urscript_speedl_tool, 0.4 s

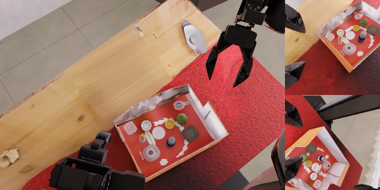R 233 786 371, -27 63 -73, -95 -4 31, 67. L -104 803 169, 9 91 40, -24 41 -88, 67. Camera 970, 0 92 39, 100 0 0

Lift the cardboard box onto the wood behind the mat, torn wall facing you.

speedl(in_tool([0.022, -0.012, 0.068, 0.51, -0.01, -0.40]), a=5) # right
rq_move(76) # right
speedl(in_tool([0.059, -0.018, 0.015, -0.26, 0.00, 0.70]), a=5) # left
rq_move(75) # left
